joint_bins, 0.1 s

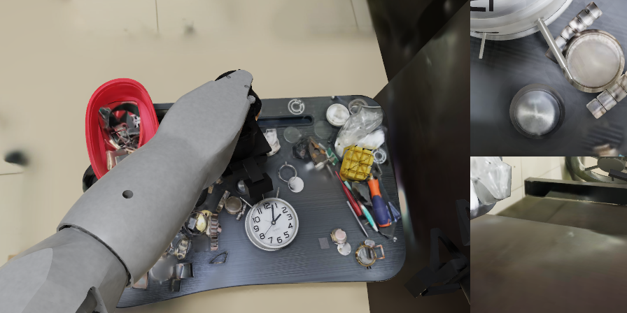R joints 30 10 -9 126 94 13 25, 440 -250 222, 93 -1 -37, 37 1 93, 89. L joints 59 21 -90 -55 -14 -40 73, 590 51 62, -32 -9 -94, -25 97 0, 44. Camera 405 158 806, 28 -13 -95, -12 -99 10

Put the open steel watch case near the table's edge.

128 128 128 128 128 128 128 253 127 128 128 127 127 129 127 121
